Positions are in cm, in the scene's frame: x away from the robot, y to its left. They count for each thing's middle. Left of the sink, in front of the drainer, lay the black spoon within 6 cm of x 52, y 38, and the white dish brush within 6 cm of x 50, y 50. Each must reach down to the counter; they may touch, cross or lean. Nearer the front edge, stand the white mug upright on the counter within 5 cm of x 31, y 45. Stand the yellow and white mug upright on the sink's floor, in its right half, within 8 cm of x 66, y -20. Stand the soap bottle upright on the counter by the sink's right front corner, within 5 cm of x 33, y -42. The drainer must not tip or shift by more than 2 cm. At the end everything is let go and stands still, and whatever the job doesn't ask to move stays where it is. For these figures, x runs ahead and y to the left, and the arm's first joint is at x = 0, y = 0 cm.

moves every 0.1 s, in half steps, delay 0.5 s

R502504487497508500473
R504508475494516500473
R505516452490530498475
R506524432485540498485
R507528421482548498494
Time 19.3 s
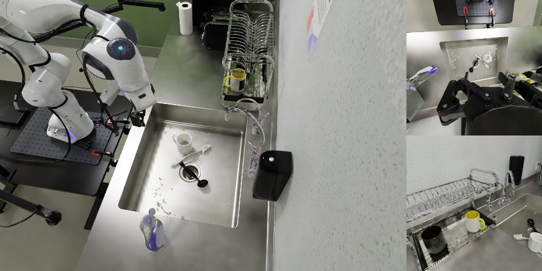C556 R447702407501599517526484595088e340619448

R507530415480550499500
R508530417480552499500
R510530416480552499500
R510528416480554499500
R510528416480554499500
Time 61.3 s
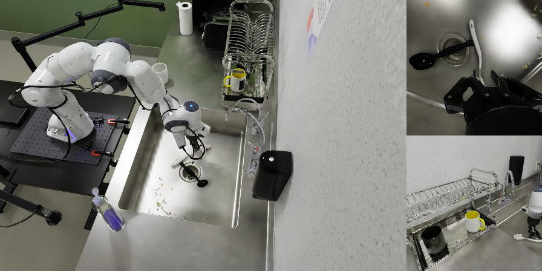C556 R485827452500600500462500593049e416671441

R497498500
R497498500
R497498500
R497498500
R497498500
R497498500
R497498500
R497498500
R497498500
R497514497
R499530496
R499544496
R500554494
R509556495
R514552495
R519546497
R519540497
R519536497
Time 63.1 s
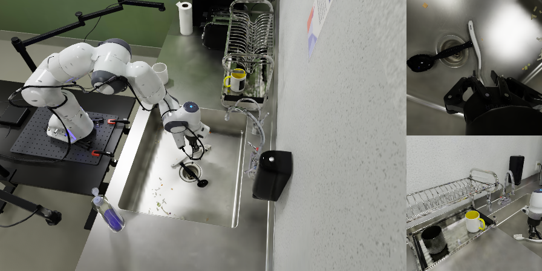C556 R483829452498600500463499593049e417672441

R519536497
R519536497
R519532497
R517526498
R516522497
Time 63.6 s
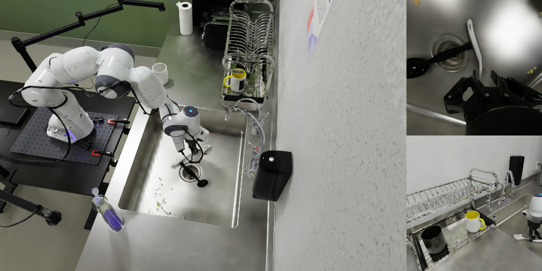C556 R482835452498600501463499593049e418677440

R516518497
R516516497
R516514497
R513514499
R508512500
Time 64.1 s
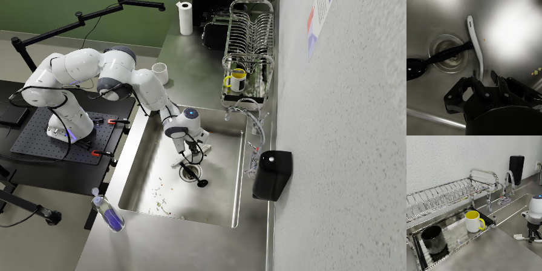C556 R483838451498600501463499593049e419680441

R504508499
R501502499
hold
R499496499
R497496500
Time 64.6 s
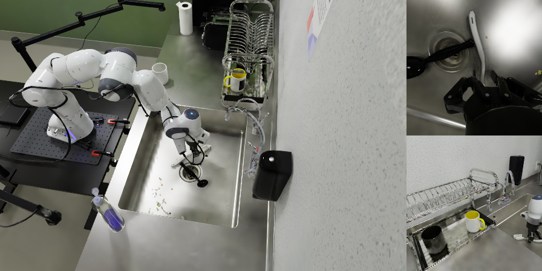C556 R484839451499600500463500593049e420681441

R497496500
R497496500
R497496500
R497496500
R497496500
R497496500
R497496500
R497496500
R497496500
R497496500
R497496500
R497496500
R496498501
R496498501
R496498501
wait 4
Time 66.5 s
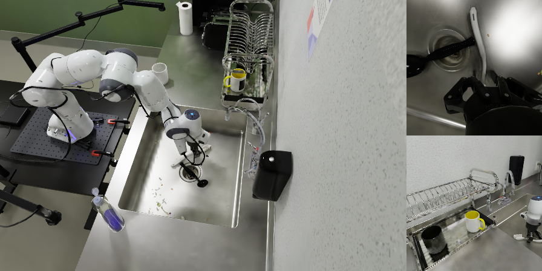C556 R485840451500600500462500593049e420682441

hold
R500502500500500500460
R500502500500498500460
R500502500500498500460
R500502500500498500464
R500502500500500500473
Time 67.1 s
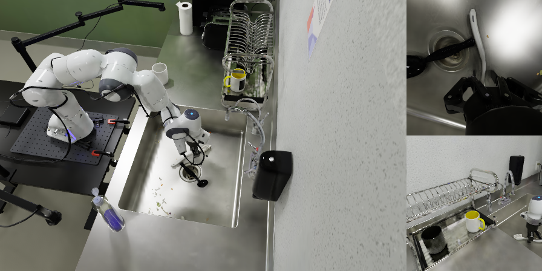C556 R485840451499600500462500593049e420682441

R500502500500500500483
R500502500500500500490
R501502501500500500490
R501500501500500500490
hold
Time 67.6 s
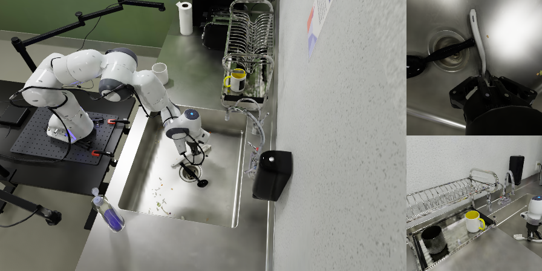C556 R485840451499600500462500593014e420682441

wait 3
R500476503
R500450506
R493410522500502500490
R484376536499506501490
R472354558499510501490
R460346575497514503490
R452346584496514504490
R446350589497516506490
R450356594496518504490
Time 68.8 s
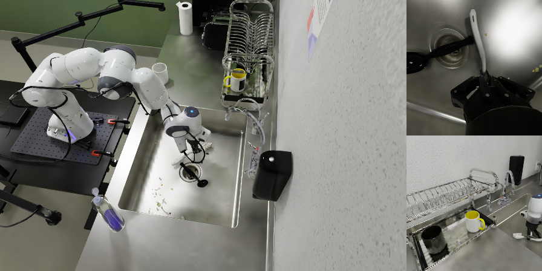C556 R486835453501600500462500592010e418677442

R454360596496518504490
R462374604496518504490
R471384613497520503490
R481410607496518501490
R488432597496516501490
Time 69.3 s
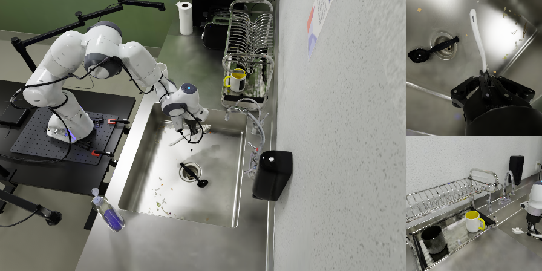C556 R483810468501600501467499594010e410657449

R494450589497516503490
R500468565499514501490
R511476566499514501490
R519480572499514501490
R524482586499514501490
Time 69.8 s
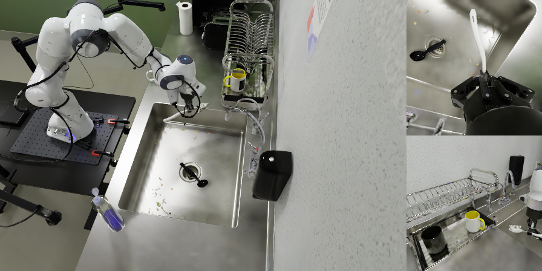C556 R479789490500600501474499597010e400644458

R523486576499512501490
R527496583499512501490
R530504586497514503490
R535508595497514503490
R534510580499512501490
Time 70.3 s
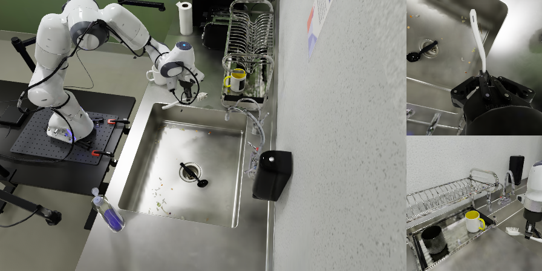C556 R478783503500600500479500598010e397642464

R537512582499512501490
R538514584499512501490
R541512590497514503490
R537512577497512503490
R537512582499512501490
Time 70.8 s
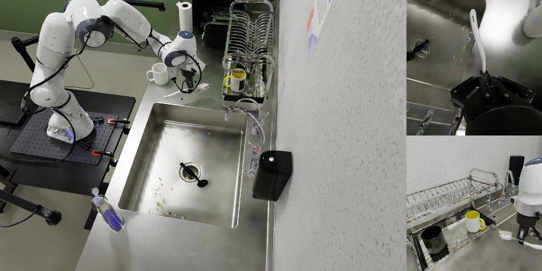C556 R480781519500600500483500599010e398644470

R540512585497514500490
R541512593497514500490
R536512578497512500490
R537518582497512500490
R538524584496514501490
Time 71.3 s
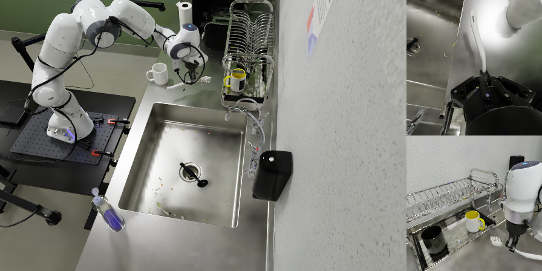C556 R483781533499600501487499599010e401650476

R541526590496514501490
R539544578497512500490
R535556563497510500490
R531564543497510500490
R527554527497510500490
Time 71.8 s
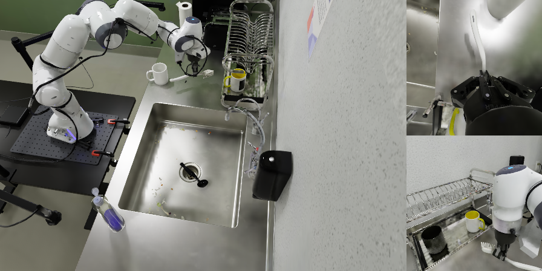C556 R486781548500600501491499600010e404657483

R523546517497508500490
R521538511496506498490
R518532508496506498490
R515528508496506498490
R515522508497506497490
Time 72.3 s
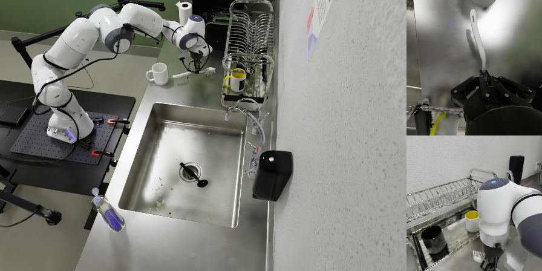C556 R489788559499600501494499600010e407668490

R515520508497506497490
R515520508497506497490
R515522508497506497490
R515524508497506497490
R515520508497506497490
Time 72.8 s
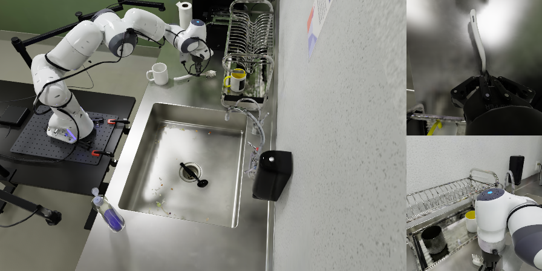C556 R490794560498600501495499600010e408673492

R515516508497506497490
R515512508499506496490
R515510508499506496490
R515508508499506496490
R515508508499506496490
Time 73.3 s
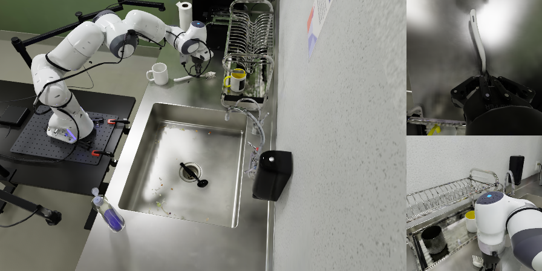C556 R490796560498600500495499600010e409675492

R512508508
R510508508
R505506506
R504502502
hold
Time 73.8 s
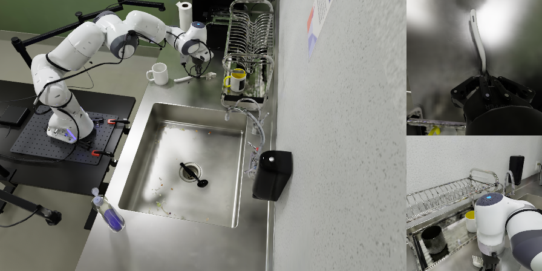C556 R490797560498600500496500600010e409676492

hold
hold
hold
hold
hold
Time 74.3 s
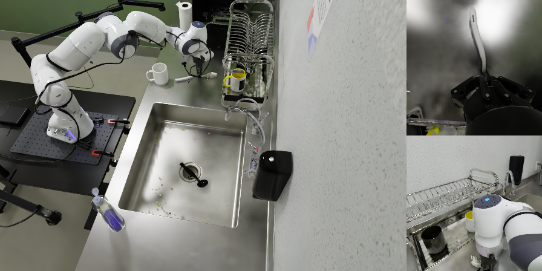C556 R492798561500600500498500600010e409678494

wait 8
R497502497499498501540
R497502497499498501540
R497502497499498501540
R499498501500498500534
R500492503500498500525
R501490504500498500517
R501490504500498500507
R501490504
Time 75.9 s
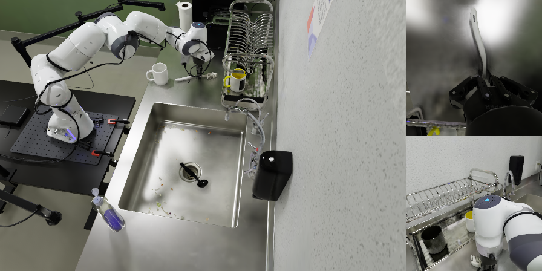C556 R492798561499600500498500600025e409678494

R498492504
R497492503
R497496503
R497498500
hold
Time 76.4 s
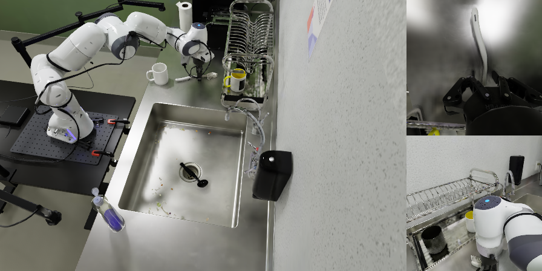C556 R492799560499600500498500600054e409678494

R497500497
R497476497
R499450499
R497420481499504499500
R493398463500506500500
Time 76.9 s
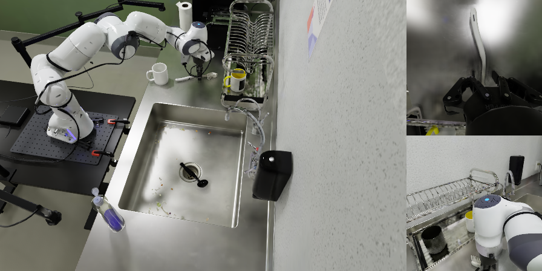C556 R492798561499600500497500600054e409677494

R486422431500510500500
R479454406500516503500
R474486388500518503500
R476504411501516501500
R477510413501516499500
R477508415501518499500
